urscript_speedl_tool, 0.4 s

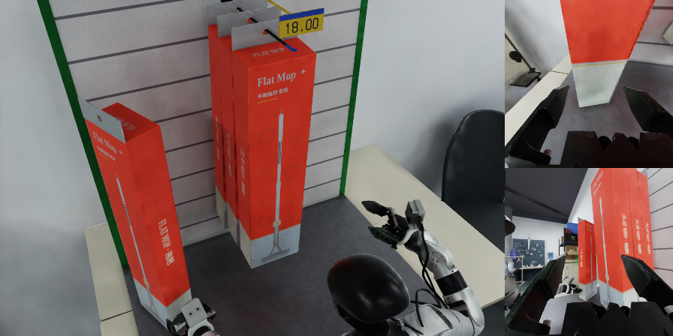R 251 733 763, -83 -55 3, 2 3 100, 81. L -209 993 688, -55 26 79, 82 0 57, 81. Camera 1104, -2 61 79, 100 3 0

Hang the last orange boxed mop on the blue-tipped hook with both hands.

speedl(in_tool([0.000, 0.000, 0.000, 0.00, 0.00, 0.00]), a=5) # right
rq_move(0) # right
speedl(in_tool([0.016, 0.011, 0.061, 0.09, 0.00, -0.02]), a=5) # left
rq_move(0) # left
